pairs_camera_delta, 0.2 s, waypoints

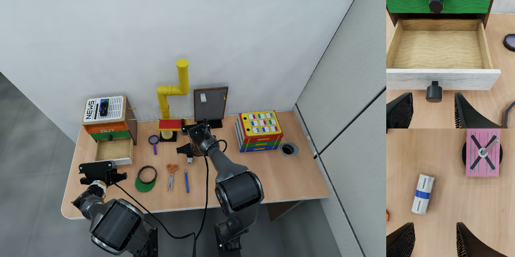R 18 103 913, -1 38 93, 99 -10 5, 41. L -334 163 881, -6 -28 96, 99 -11 3, 41. Camera 916, -2 -55 -83

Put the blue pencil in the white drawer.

R: position x=-15 y=+34 z=-13 rotation rx=+1.5 ry=+0.6 rz=+0.2 grip=-9 | L: position x=-4 y=-3 z=-4 rotation rx=-0.9 ry=+0.2 rz=-0.1 grip=+1
